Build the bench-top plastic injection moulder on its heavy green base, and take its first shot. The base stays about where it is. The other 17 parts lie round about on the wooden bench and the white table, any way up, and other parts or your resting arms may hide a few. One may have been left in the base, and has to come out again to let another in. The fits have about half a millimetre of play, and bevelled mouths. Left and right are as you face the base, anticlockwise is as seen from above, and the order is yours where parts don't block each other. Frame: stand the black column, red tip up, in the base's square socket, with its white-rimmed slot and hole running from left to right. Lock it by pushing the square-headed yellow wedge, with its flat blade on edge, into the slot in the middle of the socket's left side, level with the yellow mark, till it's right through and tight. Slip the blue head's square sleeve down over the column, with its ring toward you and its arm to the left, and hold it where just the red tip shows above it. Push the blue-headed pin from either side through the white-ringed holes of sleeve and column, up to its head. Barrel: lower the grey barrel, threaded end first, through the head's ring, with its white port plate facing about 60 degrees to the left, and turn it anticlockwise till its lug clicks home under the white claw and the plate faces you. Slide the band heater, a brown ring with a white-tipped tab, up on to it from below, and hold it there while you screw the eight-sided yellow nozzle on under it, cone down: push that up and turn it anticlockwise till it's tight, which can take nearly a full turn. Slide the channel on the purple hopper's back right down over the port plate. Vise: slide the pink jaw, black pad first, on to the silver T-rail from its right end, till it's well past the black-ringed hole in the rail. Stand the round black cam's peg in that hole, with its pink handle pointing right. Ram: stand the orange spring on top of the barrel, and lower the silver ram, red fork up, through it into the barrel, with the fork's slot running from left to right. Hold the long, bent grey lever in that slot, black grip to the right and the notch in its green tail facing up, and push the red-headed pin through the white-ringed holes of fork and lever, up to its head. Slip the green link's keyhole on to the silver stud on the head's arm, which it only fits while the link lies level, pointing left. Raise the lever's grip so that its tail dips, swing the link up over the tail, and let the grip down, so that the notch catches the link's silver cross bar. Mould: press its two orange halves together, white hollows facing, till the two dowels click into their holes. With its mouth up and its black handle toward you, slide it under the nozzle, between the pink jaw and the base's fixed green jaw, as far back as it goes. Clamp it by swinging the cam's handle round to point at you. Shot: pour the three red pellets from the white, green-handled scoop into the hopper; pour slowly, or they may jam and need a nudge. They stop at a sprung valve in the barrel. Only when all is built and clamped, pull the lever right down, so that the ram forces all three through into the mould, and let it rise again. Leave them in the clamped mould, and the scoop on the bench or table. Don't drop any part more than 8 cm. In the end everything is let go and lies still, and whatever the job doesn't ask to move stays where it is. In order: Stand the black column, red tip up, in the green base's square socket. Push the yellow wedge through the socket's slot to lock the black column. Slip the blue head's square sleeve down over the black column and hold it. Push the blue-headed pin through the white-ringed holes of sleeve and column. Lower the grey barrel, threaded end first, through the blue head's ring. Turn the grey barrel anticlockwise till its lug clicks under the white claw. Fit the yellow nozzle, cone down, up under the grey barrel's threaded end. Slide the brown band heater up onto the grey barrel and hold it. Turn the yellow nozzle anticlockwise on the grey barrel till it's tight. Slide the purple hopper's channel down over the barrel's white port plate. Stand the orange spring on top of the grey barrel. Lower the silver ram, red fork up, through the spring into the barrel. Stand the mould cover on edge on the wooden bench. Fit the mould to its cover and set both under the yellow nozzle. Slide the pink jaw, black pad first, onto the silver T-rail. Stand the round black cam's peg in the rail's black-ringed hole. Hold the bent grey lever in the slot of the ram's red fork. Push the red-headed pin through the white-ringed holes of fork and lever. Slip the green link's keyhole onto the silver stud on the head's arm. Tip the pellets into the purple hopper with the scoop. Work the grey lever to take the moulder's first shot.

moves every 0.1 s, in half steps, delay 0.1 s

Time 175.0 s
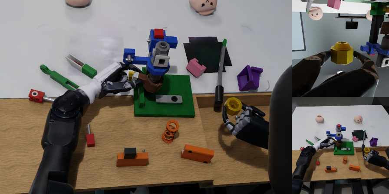C557 R579679359468510594406501467039e660665284 L520685381599498487513497599016e472684296

hold
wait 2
L500508498498498496490
L500514496497498490490
L500518496495496490490
L504536494490498494490
